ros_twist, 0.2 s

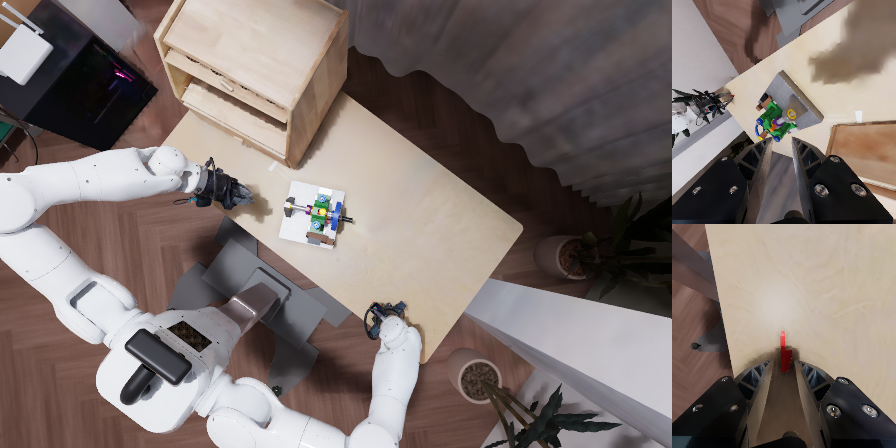R 329 -409 14, 3 17 -99, 98 -19 0, 27. L 394 137 215, 24 -63 -74, 41 76 -51, 21. Camera 429 -148 1280, 4 3 -100, 58 -81 0

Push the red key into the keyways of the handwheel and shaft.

right_twist: {linear: {x: 0.000, y: 0.000, z: 0.000}, angular: {x: 0.00, y: 0.00, z: 0.04}}
right_gripper: {position: 0.000}
left_twist: {linear: {x: 0.000, y: 0.000, z: 0.000}, angular: {x: 0.00, y: 0.00, z: 0.00}}
left_gripper: {position: 0.021}
